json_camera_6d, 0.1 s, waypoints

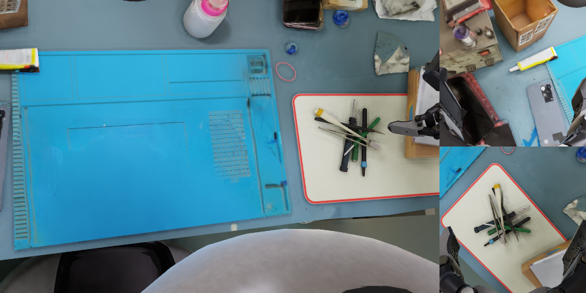R 305 -79 855, -68 -23 69, 58 -75 32, 121. L -356 -108 574, -1 -67 74, 92 29 28, 121. Camera 852, 33 -16 -93
{"right": {"position": [0.305, -0.079, 0.855], "rotation": [-0.445, -0.624, -0.642, 0.580, -0.747, 0.325], "gripper": 0.121}, "left": {"position": [-0.356, -0.108, 0.574], "rotation": [0.399, -0.681, -0.614, 0.917, 0.286, 0.279], "gripper": 0.121}}

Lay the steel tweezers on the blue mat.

{"right": {"position": [0.305, -0.048, 0.882], "rotation": [-0.492, -0.604, -0.627, 0.542, -0.776, 0.322], "gripper": 0.121}, "left": {"position": [-0.356, -0.108, 0.574], "rotation": [0.399, -0.681, -0.614, 0.917, 0.286, 0.279], "gripper": 0.121}}
